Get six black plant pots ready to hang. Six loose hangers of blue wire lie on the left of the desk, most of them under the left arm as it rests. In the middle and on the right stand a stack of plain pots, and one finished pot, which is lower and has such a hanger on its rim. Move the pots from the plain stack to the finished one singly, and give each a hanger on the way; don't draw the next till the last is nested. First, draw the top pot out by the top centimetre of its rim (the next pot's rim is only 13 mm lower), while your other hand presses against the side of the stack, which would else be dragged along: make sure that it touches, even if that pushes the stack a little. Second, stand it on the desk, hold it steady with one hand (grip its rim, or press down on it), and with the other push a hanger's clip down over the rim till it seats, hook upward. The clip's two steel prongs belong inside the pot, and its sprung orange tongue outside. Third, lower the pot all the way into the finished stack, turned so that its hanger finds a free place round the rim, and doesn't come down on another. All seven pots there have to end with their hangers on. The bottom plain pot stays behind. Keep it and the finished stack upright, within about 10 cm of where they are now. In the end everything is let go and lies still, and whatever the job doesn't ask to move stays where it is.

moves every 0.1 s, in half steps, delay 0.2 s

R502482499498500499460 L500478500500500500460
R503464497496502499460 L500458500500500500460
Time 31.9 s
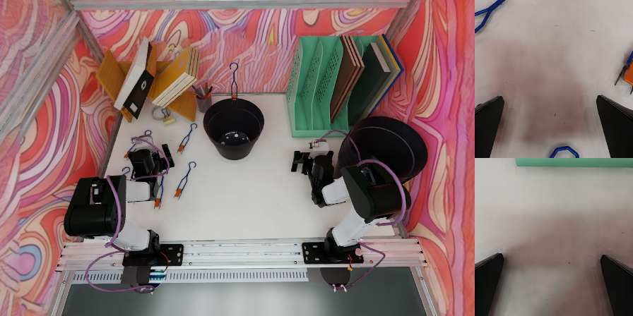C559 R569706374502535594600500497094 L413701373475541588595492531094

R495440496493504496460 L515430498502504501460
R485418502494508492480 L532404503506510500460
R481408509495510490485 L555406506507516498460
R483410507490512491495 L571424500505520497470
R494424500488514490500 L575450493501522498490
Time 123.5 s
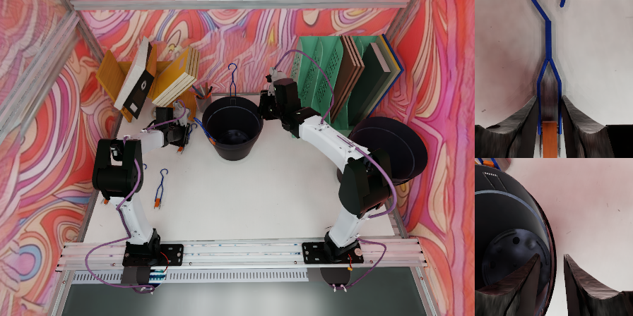C559 R519661402466549580594520527024 L440707398517576563597499476023

R517432486496502499509 L499444475
R528404483499504502500 L499428454
R550404473499508502500 L499428435506500500490
R570416467497512503500 L502430432511502497490
R572440469495514503500 L505438449518502497490
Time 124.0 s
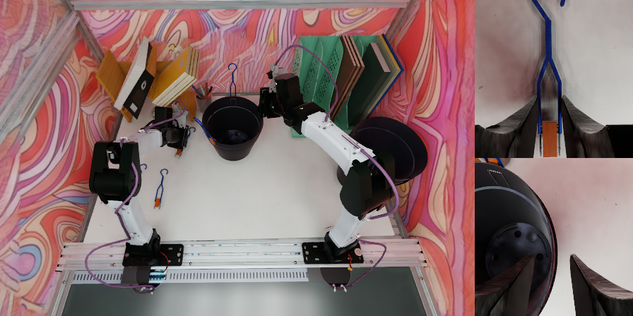C559 R522653399467552579595520526036 L438705388514582556597499477023

R574456468493514502500 L506448458520502497490
R572464467493514502500 L506454460520502497490
R578466463493516504500 L506458458520502496490
R557476471494512505500 L508456481522502496490
R557484469494512505500 L508456486523502494490
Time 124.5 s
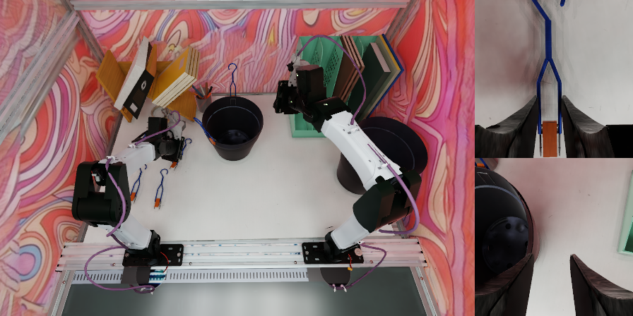C559 R537643393475553581597520517036 L436702371513583554598499478023

R558498465493512504500 L510458486523502494490
R572506461489516503500 L509464471520502496490
R557504471491512503500 L510462486522502496490
R555496470493512504500 L509460490523502494490
R558500467493512504500 L509466490523502494490
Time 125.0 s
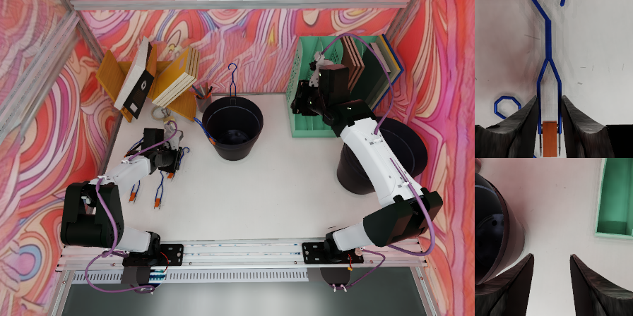C559 R550638386483553583598520508036 L435701360512583554598500478023

R572504461490514505500 L511472476521502494490
R555506470493512504500 L511470491521502494490
R551502467494510505500 L512468495521502494490
R551504467494510505500 L512470495521502494490
R568506462493514504500 L511476483518502495490
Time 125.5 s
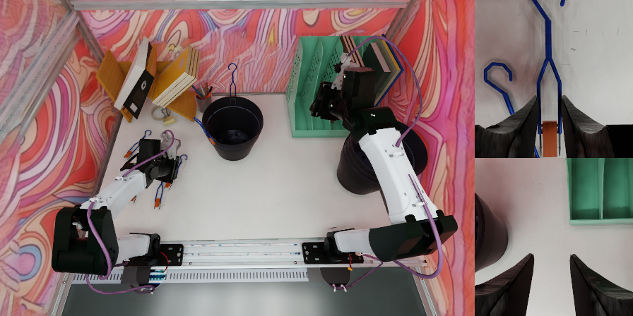C559 R562634379490552585598520498036 L435700352512582556598500478023

R554506472493510504500 L512474493518500495490
R551504469493510502500 L513474500521500494490
R551508467493508502500 L513480500519502493490
R568508462493512502500 L512486489519502493490
R552508472493510502500 L512478502519502493490
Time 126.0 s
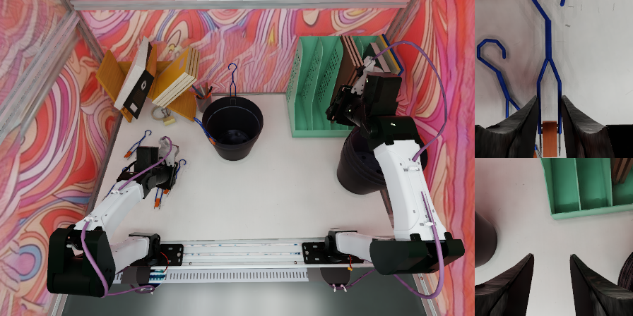C559 R574632373498553585597522488036 L434700344512582556598501479023

R548504471496508501500 L513480506519502493490
R549506469496508501500 L514482508519502493490
R567506464496514501500 L515492500518502495490
R552508472495510503500 L514486508519502493490
R548506473496508501500 L514486517519502493490
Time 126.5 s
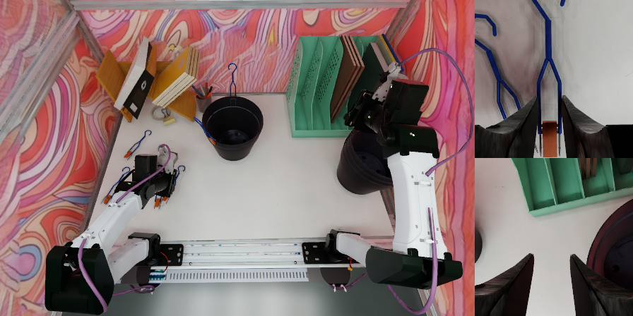C559 R588630365509552585595521477036 L434702338512582556598501479023

R550508473495508503500 L514490523519502493490
R567508466494514500500 L513496520519502493490
R549508475495510503500 L513490527521502494490
R545506474496508501500 L514484538523502492490
R550506473498510501500 L516486538521502494490
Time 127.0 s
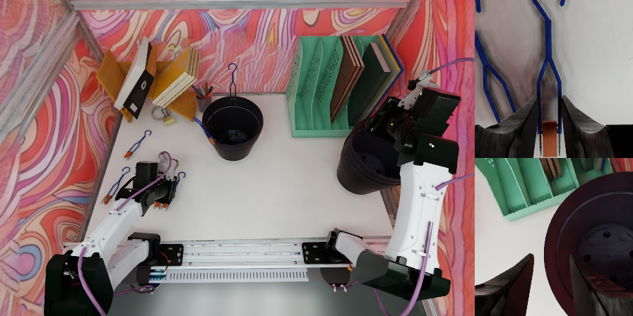C559 R600628357521551583591520465036 L434705334512582555598501479023

R569504464498516501500 L514492538521502494490
R551504476498510501500 L514490538519502493490
R549506477498508501500 L514492536519502493490
R551506476499508502500 L514492531516502494490
R568504468500514500500 L514494529514502494490
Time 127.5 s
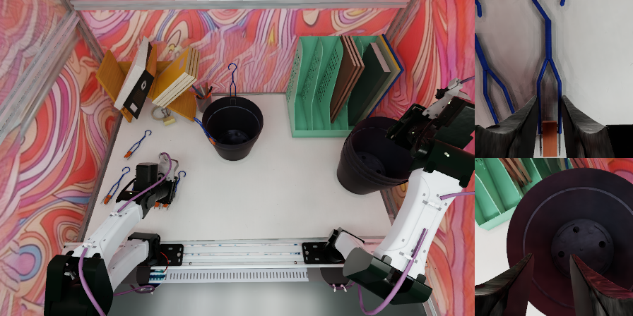C559 R611627350531551580587518454036 L434706335512581558598501479023

R555504477500512500500 L513494527514502494490
R551508478499510502500 L513492525512502493526
R557512477501510502500 L514492523512502493526
R577512467502516501500 L513492520512502495524
R558512482502510501500 L513486525514502494500
